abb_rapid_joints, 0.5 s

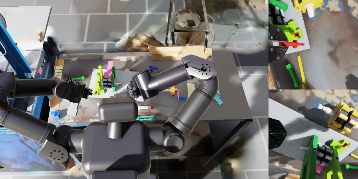R joints 47 -144 -62 -146 -74 59 -7, 387 -53 117, 53 23 -82, 75 32 58, 0. L joints -156 55 -155 -144 -40 -17 -49, 389 191 110, 55 -6 -83, 32 94 14, 10. Camera -323 -65 1276, 52 -1 -85, -2 -100 0
T_ROB_R: MoveAbsJ [46.5,-144.2,-62.4,-145.7,-74.1,59.3,-6.7], vmax, fine, tool0;
T_ROB_R: g_MoveTo 0.0;
T_ROB_L: MoveAbsJ [-156.3,54.7,-154.8,-143.8,-40.3,-16.9,-48.5], vmax, fine, tool0;
T_ROB_L: g_MoveTo 9.6;

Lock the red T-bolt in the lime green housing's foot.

T_ROB_L: MoveAbsJ [-146.7,58.1,-154.1,-150.3,-48.5,5.2,-56.7], vmax, fine, tool0;
T_ROB_L: g_MoveTo 0.0;
